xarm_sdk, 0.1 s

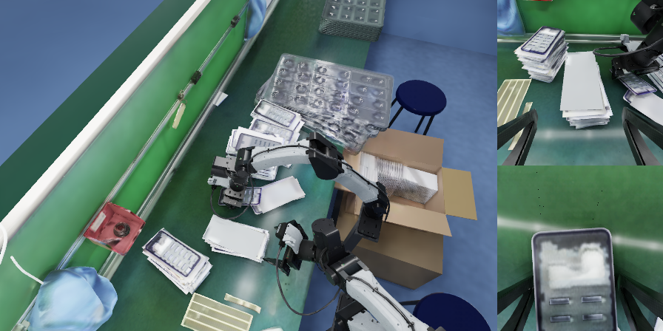R 496 -76 16, 17 5 -98, 20 -98 -1, 93. L 283 102 170, 89 1 -45, 4 -100 4, 97. Camera 221 440 1075, 22 -52 -83, -92 -39 0
right.set_servo_cartesian([496.0, -75.9, 15.7, -179.3, -10.3, 11.5])
right.set_gripper_position(808)
left.set_servo_cartesian([282.9, 102.2, 169.8, 174.5, -63.1, 7.0])
left.set_gripper_position(841)

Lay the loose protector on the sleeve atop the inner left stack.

right.set_servo_cartesian([492.0, -75.5, 22.3, -179.6, -14.0, 13.6])
right.set_gripper_position(817)
left.set_servo_cartesian([282.8, 102.2, 169.7, 174.5, -63.1, 7.0])
left.set_gripper_position(850)
